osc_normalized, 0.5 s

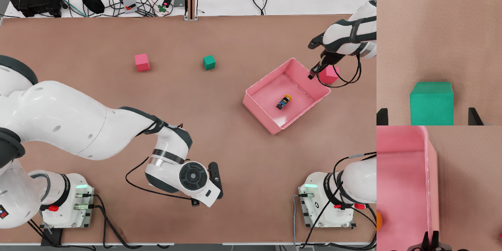R 505 -552 102, -8 10 -99, 58 -80 -12, 6. L 13 11 59, 1 -2 -100, -99 -14 0, 88. Camera -57 19 935, 36 1 -93, 0 -100 -1

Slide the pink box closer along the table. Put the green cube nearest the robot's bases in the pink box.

[-0.043, 0.090, 0.027, -0.014, -0.006, -0.043, 1.00, -0.003, -0.003, -0.065, 0.011, 0.000, 0.003, 0.35]
